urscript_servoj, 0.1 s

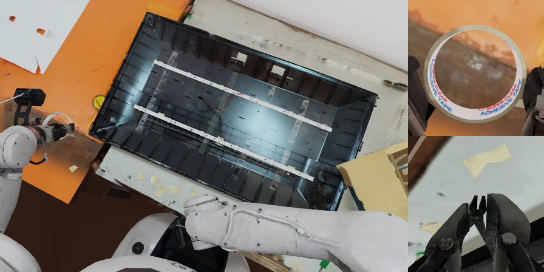R joints 0 -87 -35 -105 -31 -19 71, 236 -18 20, 12 -14 -98, 72 69 -1, 14. L joints 118 -70 -126 -115 53 3 -63, 244 532 56, 44 21 -87, 43 -90 0, 85. Camera 215 27 902, 23 11 -97, 44 -90 0
servoj([-0.0034, -1.5225, -0.6192, -1.8332, -0.5415, -0.3370, 1.2324]) # right
rq_move(225) # right
servoj([2.0652, -1.2213, -2.2028, -2.0025, 0.9212, 0.0569, -1.0971]) # left
rq_move(74) # left

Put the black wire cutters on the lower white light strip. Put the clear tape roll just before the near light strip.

servoj([0.0135, -1.5437, -0.6228, -1.8223, -0.4768, -0.2524, 1.2399]) # right
rq_move(255) # right
servoj([2.0156, -1.1972, -2.1623, -2.0730, 0.9457, 0.1374, -1.1771]) # left
rq_move(162) # left
